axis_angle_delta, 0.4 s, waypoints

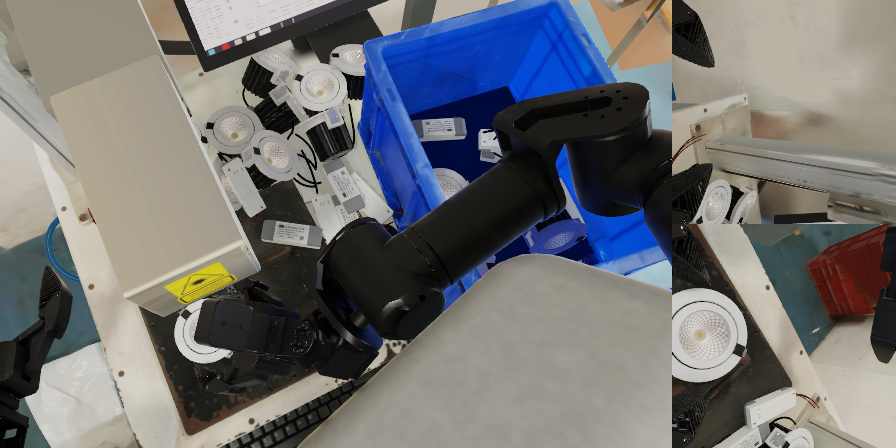R 324 164 59, 46 58 -67, 80 -60 4, 92. L 481 339 151, 93 -25 -28, -25 -97 2, 92. Camera 157 41 817, 28 -14 -95, -44 -90 0

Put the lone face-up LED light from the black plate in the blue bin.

right position: 0.4 0.5 -0.2; rotation: 0.61 -0.77 0.19 0.3; gripper: 9.2
